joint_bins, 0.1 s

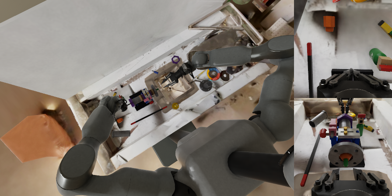R joints 27 34 -96 95 59 4 -35, 431 -61 144, 3 77 -64, 100 -4 0, 33. L joints 128 48 -55 -94 131 -12 -37, 447 254 112, -1 -16 -99, 100 -4 0, 8. Camera 264 182 1069, 16 -9 -98, -52 -85 0

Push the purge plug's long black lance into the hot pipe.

128 128 128 128 128 128 128 93 128 128 128 128 127 128 129 81
